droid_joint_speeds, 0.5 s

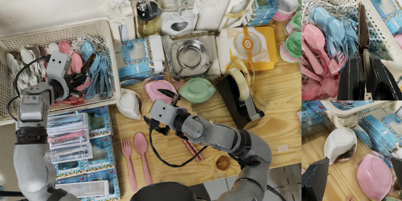R joints -47 -40 20 -39 61 74 -15, 304 -21 101, 63 55 -54, 76 -59 27, 79. L joints -96 61 -73 41 -77 54 -37, 414 159 124, 48 -54 -69, -52 -81 27, 9. Camera 106 23 907, 25 -5 -97, -18 -98 0

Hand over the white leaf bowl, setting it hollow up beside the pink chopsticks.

[-0.23, 0.59, -0.02, 0.63, 0.68, 0.17, -1.11, 0.00, 0.27, 0.02, 0.04, 0.06, 0.06, -0.48, 0.21, 1.00]
